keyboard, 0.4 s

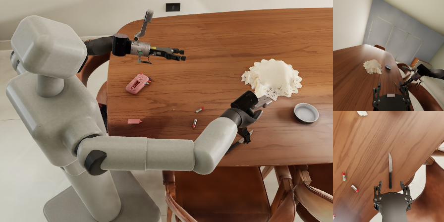R 302 1074 663, 14 98 11, 60 0 -80, 69. L 60 863 921, 99 17 -3, 4 -42 -91, 71. Camera 1162, 0 81 59, 100 0 0

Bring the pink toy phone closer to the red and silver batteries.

L> a26 f95 w13 k5 q10 j19 x1
